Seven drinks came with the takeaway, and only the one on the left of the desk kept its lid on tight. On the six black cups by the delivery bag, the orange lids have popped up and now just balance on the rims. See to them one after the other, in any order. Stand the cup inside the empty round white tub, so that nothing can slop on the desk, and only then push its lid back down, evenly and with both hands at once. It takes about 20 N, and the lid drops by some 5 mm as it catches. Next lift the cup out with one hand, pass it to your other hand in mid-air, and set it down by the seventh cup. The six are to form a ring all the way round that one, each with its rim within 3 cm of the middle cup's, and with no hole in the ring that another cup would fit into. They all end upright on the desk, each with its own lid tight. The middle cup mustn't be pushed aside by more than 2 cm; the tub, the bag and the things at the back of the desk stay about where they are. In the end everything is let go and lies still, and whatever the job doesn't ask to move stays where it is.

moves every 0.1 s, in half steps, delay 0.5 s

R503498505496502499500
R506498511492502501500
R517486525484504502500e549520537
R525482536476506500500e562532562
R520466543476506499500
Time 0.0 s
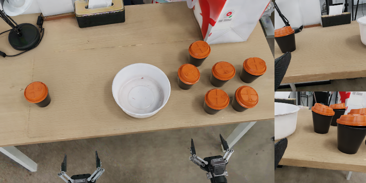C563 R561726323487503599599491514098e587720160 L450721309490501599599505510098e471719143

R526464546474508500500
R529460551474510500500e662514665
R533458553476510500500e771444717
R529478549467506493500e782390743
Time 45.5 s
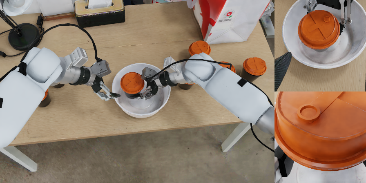C563 R495730370423564506509501600068e607663297 L484703363562576520533498406097e411624261

R502480486502494500500 L500486500502506500500
R502486488502496500500 L500490498
R501492492 L500492500
R500494498 L500494500
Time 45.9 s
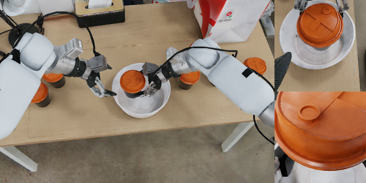C563 R496717363423564493491500600067e606658298 L484695360564576510518497402097e414621263

hold
hold
hold
hold
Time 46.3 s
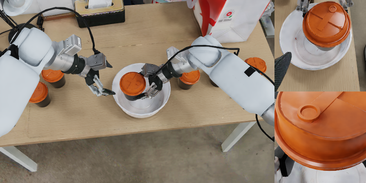C563 R496714360424564489486499599067e607656297 L484692359565576508514498401097e415621263

hold
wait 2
R500500500500500500490 L508510501498502500500
L516520502
L530540500
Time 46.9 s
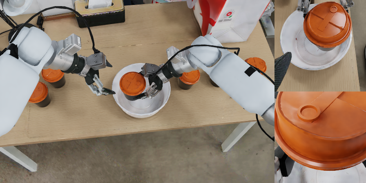C563 R496713360424564489486499599067e607656297 L484691359565576508514498401097e415621264

L540552502
L547546499
L546536501
L542522502
L540514502
L534508503
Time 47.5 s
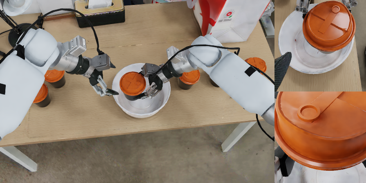C563 R496713360424564489485499599067e607656297 L489697360565576508514498401097e417622266

L530506502
L518506501500500500460e501512506
L508504499500500500460e495512503
L502502500500500500460
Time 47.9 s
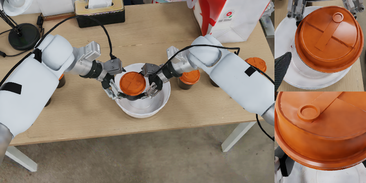C563 R496713360424564489485499599067e607656297 L496702361565576507513498401097e420624269

L500502500500500500460
L500502498500500500460
L502502498500500500460
R500500500500500500532 L502502500
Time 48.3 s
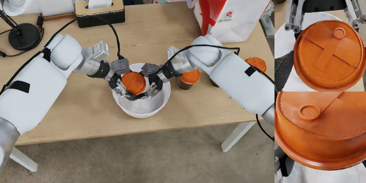C563 R496713359424564489485499599067e607656297 L501702361564576507513498401086e422625270

R500500500500500500532
R500500500500500500524
R500500500500500500508
hold
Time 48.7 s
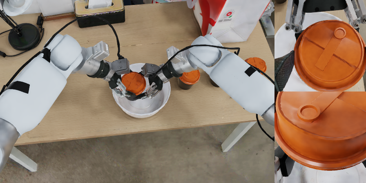C563 R496713359424564489485499599067e607656297 L501702361564576507513498401086e421625270

hold
hold
hold
R506496501 L488500498
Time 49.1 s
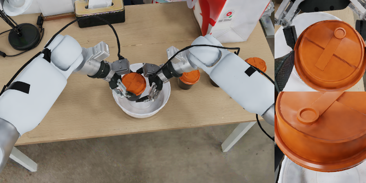C563 R496713359424564489485499599097e607656297 L501703361564576507513498401086e421625270

R510492501 L476500497
R520482503 L452500495498498500490
R528476504 L434500496498496500490
R535472507 L424498507500490500490
R537472507 L425496513500486500490
R539474510500506500500 L426496520500484500490e465514477
R539478510500510500500 L428496522500482500490e465518477
